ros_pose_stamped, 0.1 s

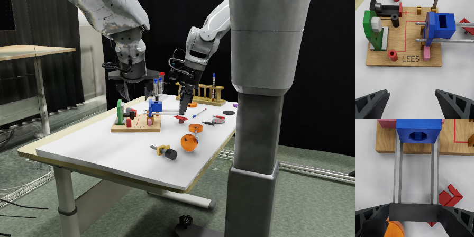R 294 -220 65, 25 13 -96, 45 -89 -1, 53. L 371 -36 144, 22 -44 -87, -89 -46 1, 49. Camera -139 736 389, 41 -85 -32, -90 -43 0
right_pose: {position: {x: 0.2938, y: -0.2197, z: 0.0650}, orientation: {x: -0.963, y: -0.230, z: -0.137, w: 0.037}}
right_gripper: {position: 0.0535}
left_pose: {position: {x: 0.3707, y: -0.0361, z: 0.1437}, orientation: {x: 0.826, y: -0.503, z: 0.214, w: 0.136}}
left_gripper: {position: 0.0492}

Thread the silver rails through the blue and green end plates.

right_pose: {position: {x: 0.2981, y: -0.2176, z: 0.0650}, orientation: {x: -0.963, y: -0.230, z: -0.137, w: 0.036}}
right_gripper: {position: 0.0122}
left_pose: {position: {x: 0.3707, y: -0.0361, z: 0.1436}, orientation: {x: 0.827, y: -0.502, z: 0.214, w: 0.136}}
left_gripper: {position: 0.0499}
